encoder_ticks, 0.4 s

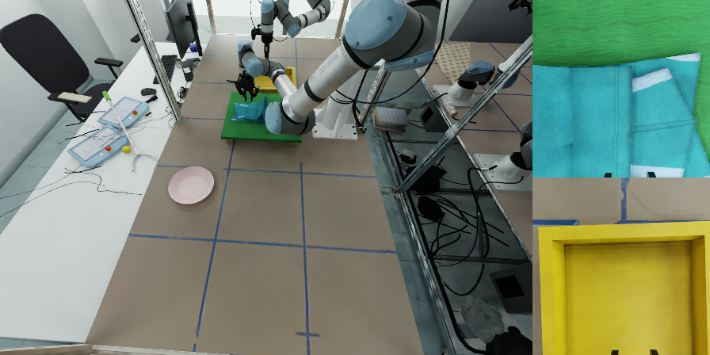R joints 52 -83 119 -94 123 49, 435 -410 192, 0 -1 -100, 0 -100 1, 30. L joints -36 -152 -72 -88 -115 -147, 525 -26 146, 0 0 -100, 99 -14 0, 33. Camera 367 1124 995, 2 -57 -82, -100 -5 1
2636,1101,3405,975,3446,2600,30,1637,315,1232,1050,741,376,33

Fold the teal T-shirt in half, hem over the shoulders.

2636,1101,3405,975,3446,2600,30,1649,330,1274,987,752,368,30
